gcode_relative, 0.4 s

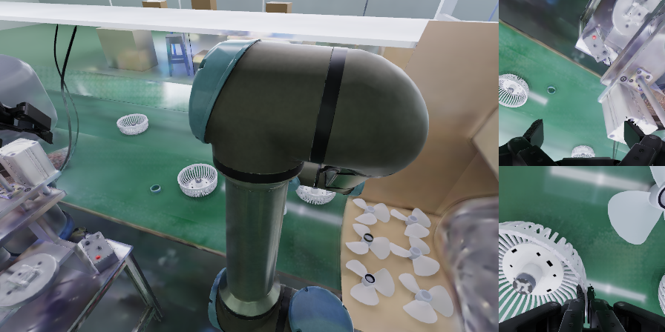R 494 -393 91, 32 -22 -92, 37 93 -10, 4. L 382 286 429, 50 -1 -87, -1 100 -1, 88. Camera -135 -69 700, 77 -17 -62, -22 -97 0

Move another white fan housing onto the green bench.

T1 G91 G1 X-4.1 Y2.2 Z-27.4 A0.0 B0.0 C0.0 S0.0
